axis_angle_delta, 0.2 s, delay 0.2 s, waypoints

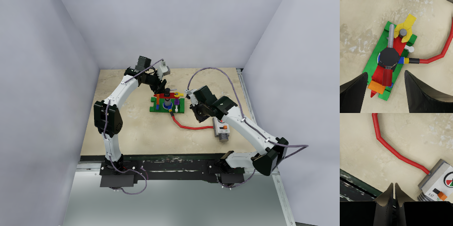R 223 -137 206, 40 28 -87, 58 -82 0, 0. L 424 48 201, 23 -74 -64, -93 -35 6, 56. Camera -163 8 966, 48 0 -88, -1 -100 -1

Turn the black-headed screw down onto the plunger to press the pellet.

right position: 0.9 1.0 1.2; rotation: 0.55 -0.70 0.45 5.5
left position: 0.0 -0.5 -0.1; rotation: -0.68 0.61 -0.40 1.0; gripper: 5.6
